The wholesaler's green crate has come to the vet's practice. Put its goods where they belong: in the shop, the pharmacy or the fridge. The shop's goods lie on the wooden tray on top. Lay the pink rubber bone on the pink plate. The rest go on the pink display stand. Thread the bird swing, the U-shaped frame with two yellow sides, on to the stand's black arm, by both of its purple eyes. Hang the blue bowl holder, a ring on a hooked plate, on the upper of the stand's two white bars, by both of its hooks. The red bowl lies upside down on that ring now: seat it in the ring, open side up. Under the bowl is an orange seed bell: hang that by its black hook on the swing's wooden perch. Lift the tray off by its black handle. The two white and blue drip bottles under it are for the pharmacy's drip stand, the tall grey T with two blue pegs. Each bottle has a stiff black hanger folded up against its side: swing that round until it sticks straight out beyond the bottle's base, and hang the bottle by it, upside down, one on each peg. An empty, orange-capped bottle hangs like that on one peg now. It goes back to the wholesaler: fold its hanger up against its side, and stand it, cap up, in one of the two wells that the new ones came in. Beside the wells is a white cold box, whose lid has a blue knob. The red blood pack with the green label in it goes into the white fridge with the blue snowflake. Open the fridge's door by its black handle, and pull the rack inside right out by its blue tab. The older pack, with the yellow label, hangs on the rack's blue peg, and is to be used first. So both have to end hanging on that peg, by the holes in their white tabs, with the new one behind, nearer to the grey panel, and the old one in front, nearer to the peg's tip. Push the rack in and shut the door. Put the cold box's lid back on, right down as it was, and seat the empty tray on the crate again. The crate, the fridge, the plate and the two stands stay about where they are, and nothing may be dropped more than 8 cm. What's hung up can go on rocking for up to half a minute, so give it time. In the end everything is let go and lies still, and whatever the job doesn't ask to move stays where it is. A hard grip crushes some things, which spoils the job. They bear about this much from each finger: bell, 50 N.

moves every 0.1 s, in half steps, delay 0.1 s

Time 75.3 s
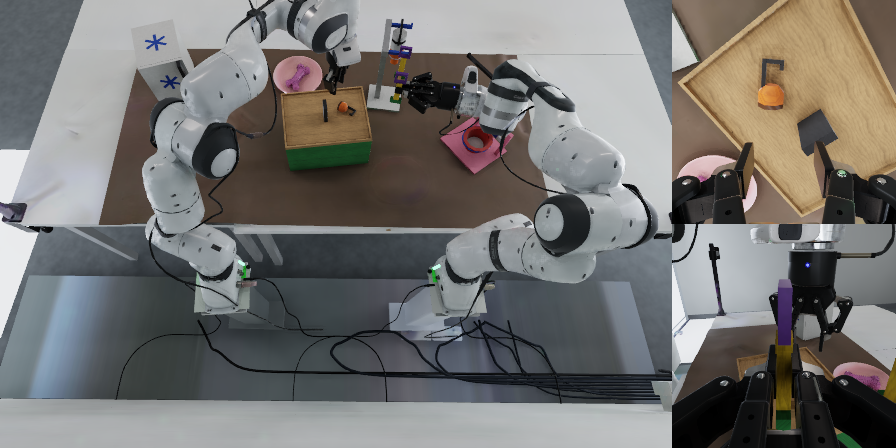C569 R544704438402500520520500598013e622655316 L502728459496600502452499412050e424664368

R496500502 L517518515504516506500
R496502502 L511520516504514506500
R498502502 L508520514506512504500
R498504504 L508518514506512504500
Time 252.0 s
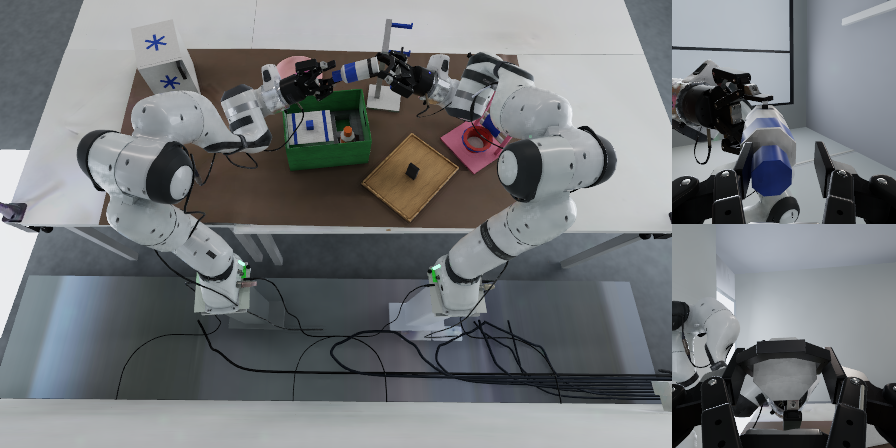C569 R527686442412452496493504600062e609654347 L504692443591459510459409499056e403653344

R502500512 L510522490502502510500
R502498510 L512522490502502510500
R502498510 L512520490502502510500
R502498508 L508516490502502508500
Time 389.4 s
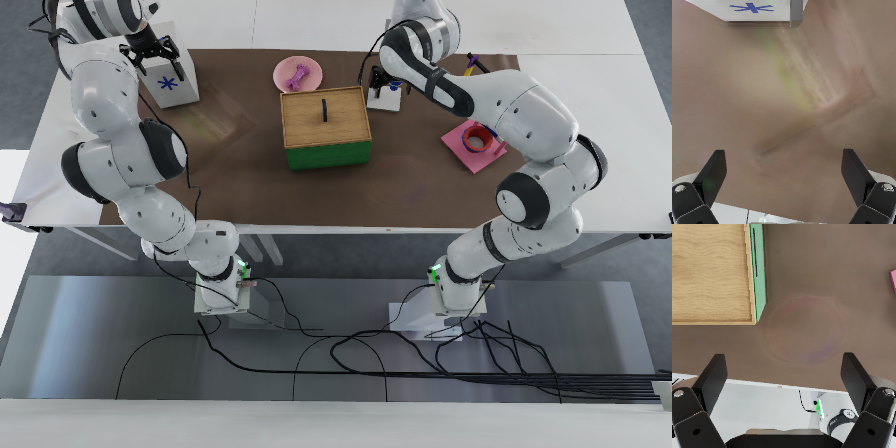C569 R542715439500600501599500511088e604652336 L367719464500600500597500525089e397654348

L498500508
L498500508
L498500506
L496500506
L496500506
L498500506
L498498506
L498498506
L498496504
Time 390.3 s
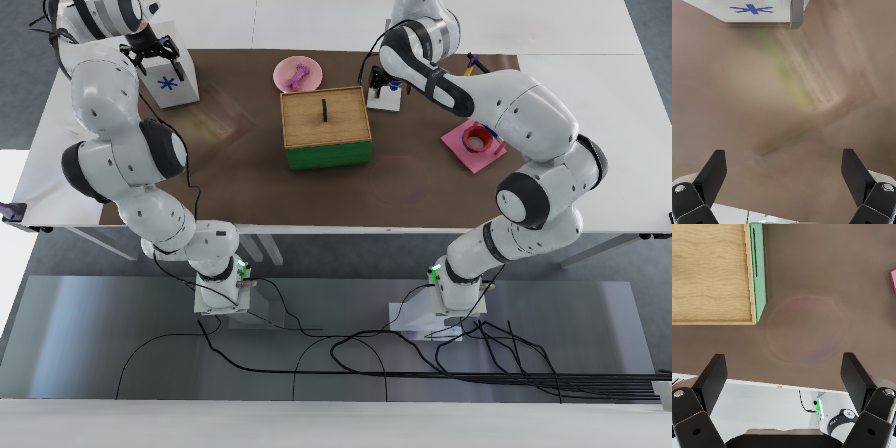C569 R542715439500600501599500511088e604652336 L367719464500600500597500525089e397654348

hold
hold
hold
L502500496
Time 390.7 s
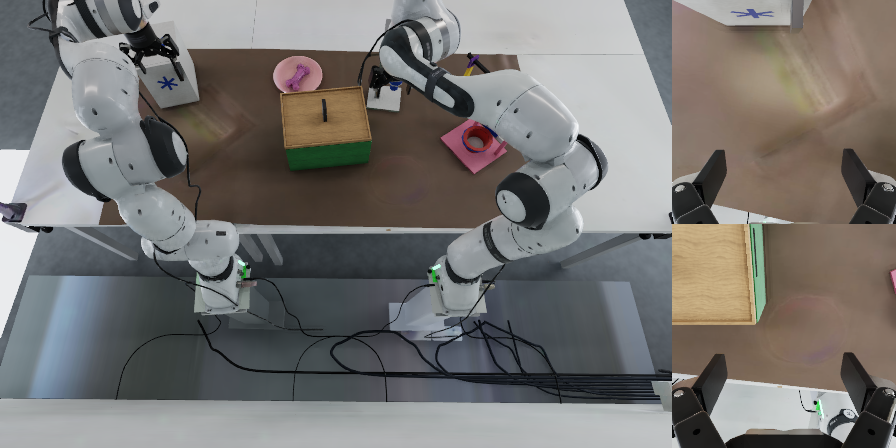C569 R542715439500600501599500511088e604652336 L366719465500600500597500525089e397654349

L502500496
L502500496
L502500496
L502500496
L502500496
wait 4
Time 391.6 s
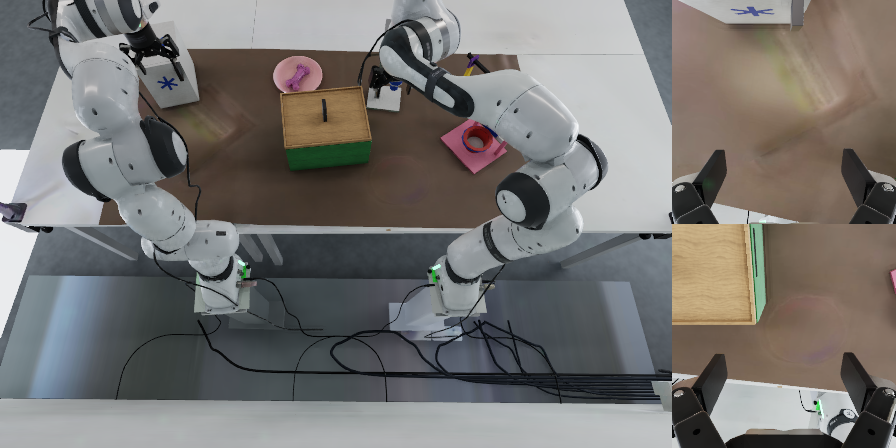C569 R542715439500600501599500511088e604652336 L366719465500600500597500525089e397654349

hold
hold
hold
hold
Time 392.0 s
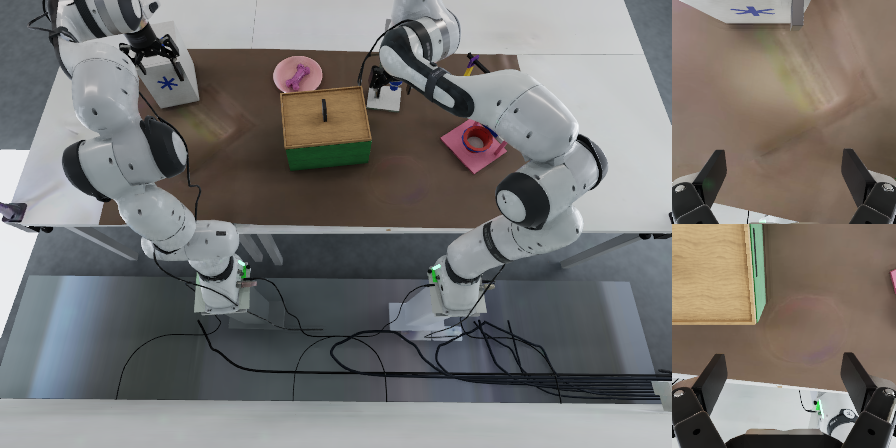C569 R542715439500600501599500511088e604652336 L366719465500600500597500525089e397654349

done
